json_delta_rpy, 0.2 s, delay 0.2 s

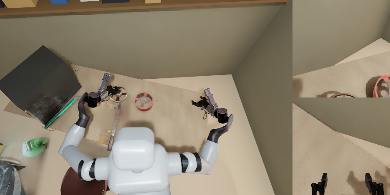R 464 -439 140, 76 31 -58, 38 -93 0, 71. L 571 156 198, 67 -46 -58, -56 -83 1, 11. Camera -94 -35 1278, 47 -2 -88, -6 -100 -1

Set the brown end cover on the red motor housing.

{"left": {"position": {"x": -7.7, "y": -28.4, "z": -0.6}, "rotation": {"roll": 0.2, "pitch": 0.2, "yaw": -3.0}, "grip": 0.00}}
